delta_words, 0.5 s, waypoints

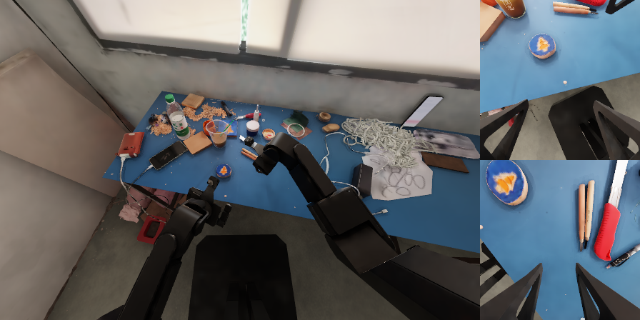R 94 538 288, -16 98 12, 59 0 80, 50. L -82 537 148, 25 82 52, 90 0 -44, 99. Base. Camera 614, 1 86 51, 100 -1 0

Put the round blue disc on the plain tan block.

R right 0 tipaway 0 close 1 L right 0 tipaway 0 B525500498
